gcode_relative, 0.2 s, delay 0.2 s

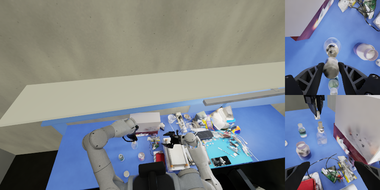R 366 -167 212, 33 78 -53, 92 -39 0, 82. L 416 119 204, 0 -1 -100, -80 -61 0, 27. Camera -72 34 1288, 69 -5 -73, -11 -99 -4

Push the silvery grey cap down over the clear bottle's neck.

T2 G91 G1 X1.5 Y-3.5 Z-3.8 A-0.1 B0.1 C0.0 S10.1
